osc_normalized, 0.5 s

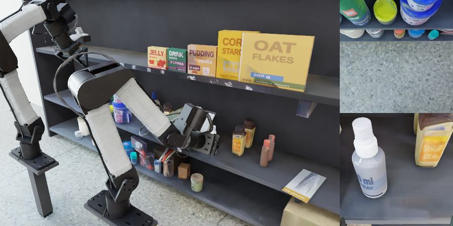R 349 -310 110, 89 2 -45, 3 -100 1, 68. L 275 273 311, 46 -2 -89, 0 -100 2, 98. Camera -376 -685 565, 74 55 -40, 60 -80 0

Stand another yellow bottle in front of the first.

[-0.123, 0.425, 0.023, 0.008, -0.007, -0.010, -0.37, 0.000, 0.000, 0.000, 0.000, 0.000, 0.000, -1.00]
